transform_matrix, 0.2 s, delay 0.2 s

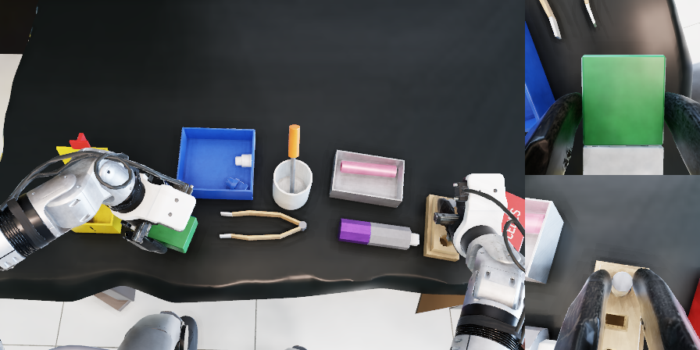R 390 -289 47, 71 15 -69, 20 -98 0, 14. L 249 121 58, -4 -36 -93, -100 9 1, 52. Camera 91 -61 740, 37 9 -92, 24 -97 0
right matrix: 0.674 0.205 0.709 0.390 0.139 -0.979 0.151 -0.289 0.725 -0.003 -0.688 0.047; gripper: 0.014
left matrix: -0.085 -0.996 -0.042 0.249 -0.927 0.094 -0.362 0.121 0.364 0.009 -0.931 0.058; gripper: 0.052

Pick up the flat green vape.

right gripper: 0.000
left matrix: -0.084 -0.996 -0.040 0.250 -0.922 0.093 -0.376 0.121 0.378 0.006 -0.926 0.060; gripper: 0.040
